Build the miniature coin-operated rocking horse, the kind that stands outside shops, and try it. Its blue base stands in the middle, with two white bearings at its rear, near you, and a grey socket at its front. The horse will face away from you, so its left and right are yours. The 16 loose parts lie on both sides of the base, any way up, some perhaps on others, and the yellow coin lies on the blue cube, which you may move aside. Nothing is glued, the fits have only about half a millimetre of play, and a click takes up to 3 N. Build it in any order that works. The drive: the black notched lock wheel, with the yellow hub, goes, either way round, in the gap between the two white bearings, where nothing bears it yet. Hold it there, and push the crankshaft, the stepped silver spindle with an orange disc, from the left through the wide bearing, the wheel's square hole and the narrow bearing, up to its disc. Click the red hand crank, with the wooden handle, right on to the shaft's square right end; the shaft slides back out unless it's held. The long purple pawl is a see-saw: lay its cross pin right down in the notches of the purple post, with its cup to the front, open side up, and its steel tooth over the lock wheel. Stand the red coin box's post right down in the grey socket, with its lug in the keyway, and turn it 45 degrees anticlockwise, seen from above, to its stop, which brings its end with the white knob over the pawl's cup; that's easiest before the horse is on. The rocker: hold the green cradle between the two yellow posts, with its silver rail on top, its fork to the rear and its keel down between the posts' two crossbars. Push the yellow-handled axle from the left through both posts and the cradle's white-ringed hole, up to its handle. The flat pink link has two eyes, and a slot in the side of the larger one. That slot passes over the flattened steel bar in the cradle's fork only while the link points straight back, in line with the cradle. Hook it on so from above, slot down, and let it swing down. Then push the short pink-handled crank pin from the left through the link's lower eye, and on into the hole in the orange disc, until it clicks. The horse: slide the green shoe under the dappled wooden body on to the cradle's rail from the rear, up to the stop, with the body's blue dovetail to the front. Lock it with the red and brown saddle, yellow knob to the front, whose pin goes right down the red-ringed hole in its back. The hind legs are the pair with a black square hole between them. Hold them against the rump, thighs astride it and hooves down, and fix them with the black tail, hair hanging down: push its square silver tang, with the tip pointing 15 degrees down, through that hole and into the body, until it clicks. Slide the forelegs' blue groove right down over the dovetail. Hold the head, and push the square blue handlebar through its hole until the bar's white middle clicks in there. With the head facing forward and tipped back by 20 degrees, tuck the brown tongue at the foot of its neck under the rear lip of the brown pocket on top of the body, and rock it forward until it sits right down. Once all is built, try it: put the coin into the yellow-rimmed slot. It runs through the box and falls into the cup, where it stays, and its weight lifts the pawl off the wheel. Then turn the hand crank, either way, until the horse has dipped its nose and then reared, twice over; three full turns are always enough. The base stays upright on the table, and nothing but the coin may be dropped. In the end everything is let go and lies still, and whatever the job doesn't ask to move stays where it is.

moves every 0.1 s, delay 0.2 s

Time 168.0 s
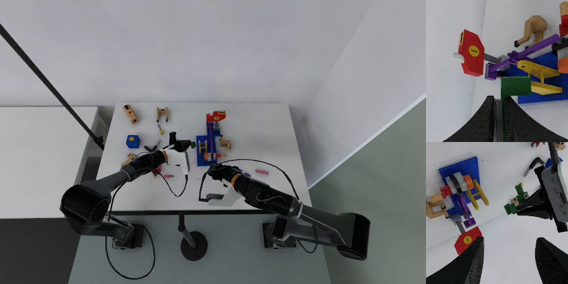C560 R507682327452563561415449485048 L479703365566539564509581441012

R493500493519482488500 L521472469517521496490
R493500492520482488500 L520473467516521496490
R492501492520482488500 L519475466516520496490
R491502494520483489500 L517477465515519496490
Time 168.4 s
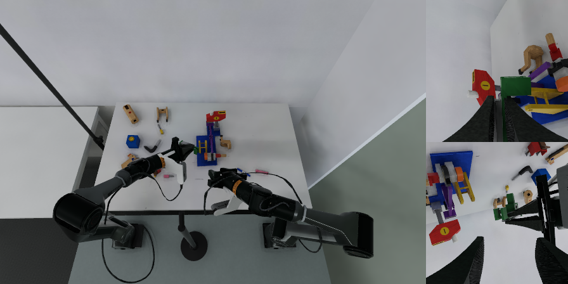C560 R506682323446557561416461462048 L483696355579529554495590457012

R491502496518485490500 L515480468513518495490
R492502498516487491500 L513483474509515495490
R492503502512491493500 L511486479507512494490
R492505506509494494500 L509488483505510494490
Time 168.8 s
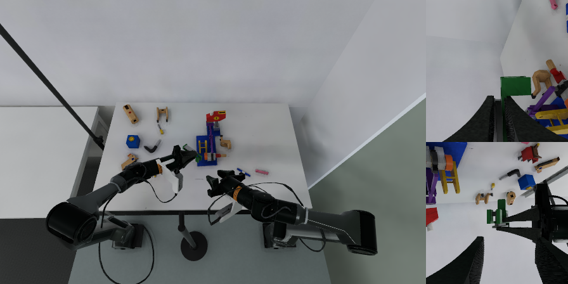C560 R503683321439553560422473444048 L486691345588522542487596475012

R493506508507497495500 L508490486503508494490
R494507509507498494500 L507490489502507494490
R495508509506499494500 L507491491501506494490
R496507508505499495500 L506493494499504494490
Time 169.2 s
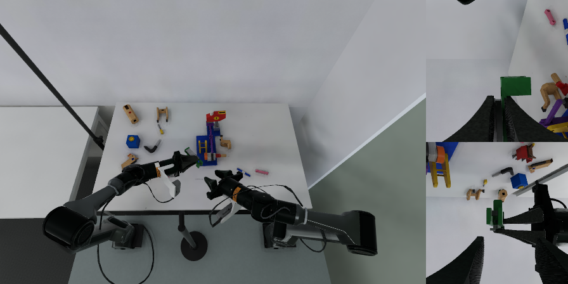C560 R501683321437550559425476439048 L488689339592519535485598485012

R497506507505500495500 L506493495499504494490
R498506507504500495500 L505493494498504494490
R498505507504500495500 L506493493499505494490
R499505506504500495500 L505493495498504494490
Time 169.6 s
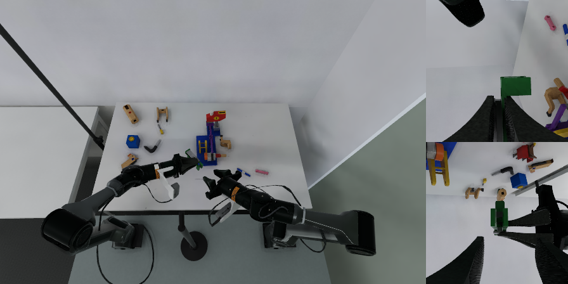C560 R501683322437550559425477438048 L488688337593518532485598489012

R499506505504500495500 L505494498497503494490
R499504505504500495500 L505495501496501494490
R500503503502500497500 L505495502496501494490
R501502502 L505495503495501494490
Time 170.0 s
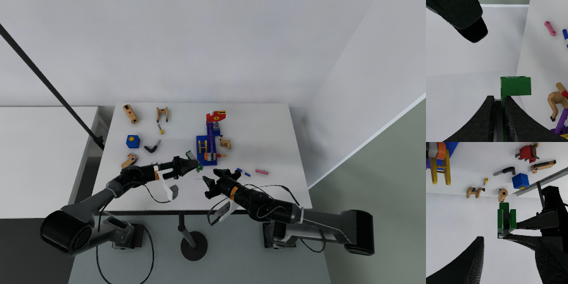C560 R500684323438550560424481437048 L488687335594517530484598492012

L504495503495500494490
L504496503495500494490
L503498504496500496490
L502499503497500498490
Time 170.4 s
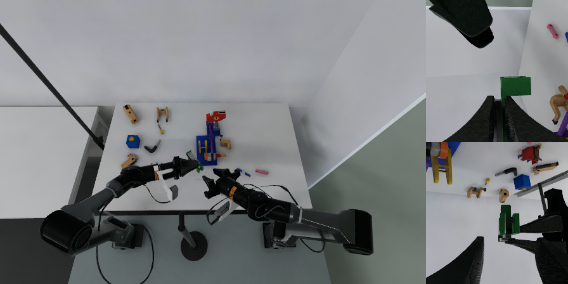C560 R500684323438550560424482437048 L489686335595515529487599490012

L501499502
hold
hold
hold
